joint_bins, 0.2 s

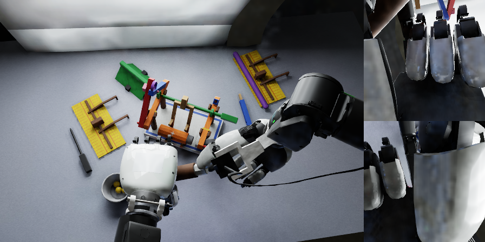R joints -2 -65 51 -1 -81 56, 315 -18 181, -3 91 -41, -5 41 91, 33, tips 22 103 81, 26 48 87, 23 74 8, 40 72 -2, 58 70 -13. L joints 42 -67 17 -67 -88 121, 309 58 143, 22 -59 -78, 97 8 21, 26, tips 34 -98 69, 36 -50 76, 15 -76 6, 30 -74 -6, 46 -72 -18. Camera 166 40 744, 40 -2 -92, -6 -100 0

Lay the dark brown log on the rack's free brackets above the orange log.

125 127 126 126 134 129 103 128 128 128 128 128 128 128 128 128 128 128 128 128 128 128 128 128 128 128 128 128 0 128 128 128 128 128 128 128 128 128 128 128 128 128 128 128
